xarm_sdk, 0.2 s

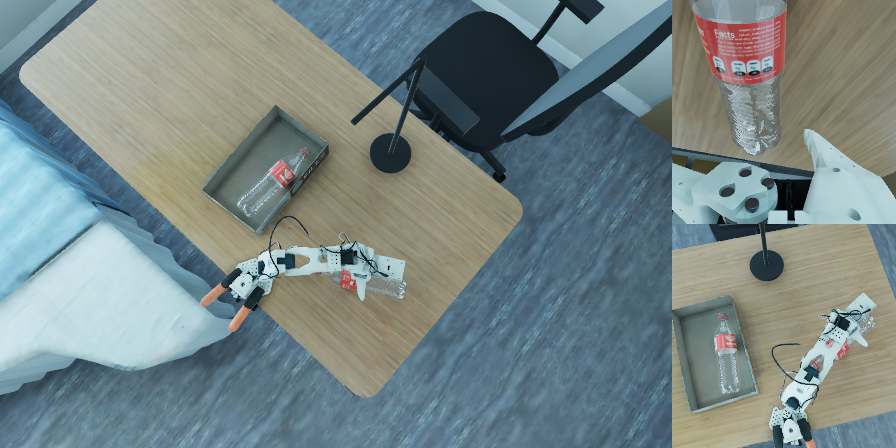R 194 -227 99, 27 -33 -90, 88 47 9, 91. Camera 40 -228 1191, 16 13 -98, 64 -77 1
arm.set_servo_cartesian([194.1, -226.7, 99.0, 174.3, 24.7, 115.9])
arm.set_gripper_position(679)

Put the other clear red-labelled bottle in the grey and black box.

arm.set_servo_cartesian([192.7, -233.9, 98.8, 174.2, 25.4, 115.0])
arm.set_gripper_position(690)
